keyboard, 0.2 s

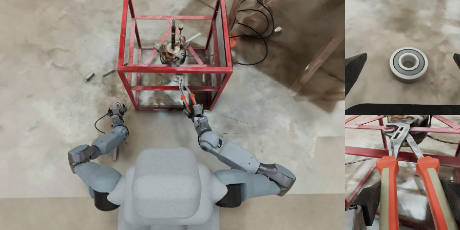R 110 1116 443, -27 40 88, 96 0 30, 70. L -404 1445 533, -27 50 82, 95 0 31, 100. Camera 1514, 1 95 31, 100 -1 0

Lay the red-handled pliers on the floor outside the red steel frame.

R> a14 f1 s26 i1 q5 x41
